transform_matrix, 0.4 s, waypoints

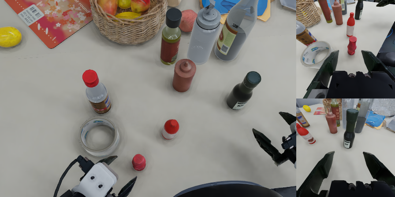R 245 -221 81, 83 35 -43, 39 -92 0, 69. L 190 97 68, 56 -66 -49, -77 -63 -3, 55. Camera 99 58 668, 37 -4 -93, -12 -99 0
right matrix: 0.398 0.388 0.831 0.245 0.166 -0.922 0.350 -0.221 0.902 -0.002 -0.432 0.081; gripper: 0.069
left matrix: 0.296 -0.772 0.562 0.190 -0.397 -0.635 -0.663 0.097 0.869 -0.027 -0.495 0.068; gripper: 0.055

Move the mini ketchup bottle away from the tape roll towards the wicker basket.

right matrix: 0.399 0.387 0.831 0.245 0.166 -0.922 0.349 -0.221 0.902 -0.002 -0.432 0.082; gripper: 0.070
left matrix: 0.333 -0.770 0.544 0.207 -0.389 -0.638 -0.665 0.061 0.859 0.010 -0.512 0.039; gripper: 0.056
